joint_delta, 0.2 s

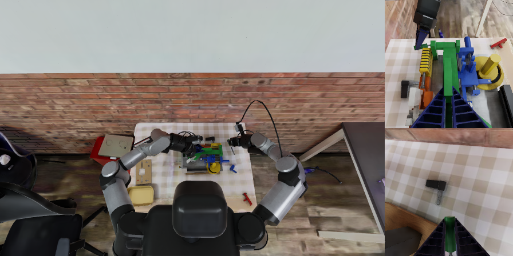R joints 92 -153 -67 -74 18 -25 51, 517 -246 124, 44 46 -77, 34 -88 -33, 15. L joints -65 45 -51 -88 -75 -52 -42, 413 -69 238, 1 -82 -57, -100 -1 0, 10. Camera 25 -4 1296, 45 0 -89, -1 -100 0

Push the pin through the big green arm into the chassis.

R496505490509483482514485 L500500500500500500500490
